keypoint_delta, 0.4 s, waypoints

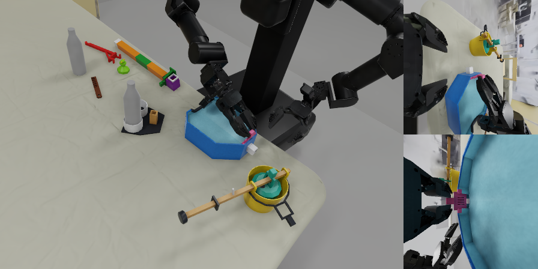R 272 743 745, 64 52 -57, 67 0 75, 22. L 400 802 790, -62 57 -54, -66 0 75, 81. Camera 865, 9 72 69, 99 -13 0

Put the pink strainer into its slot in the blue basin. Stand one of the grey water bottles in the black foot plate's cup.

R500512501514502517485502485 L500500500503500496497500503
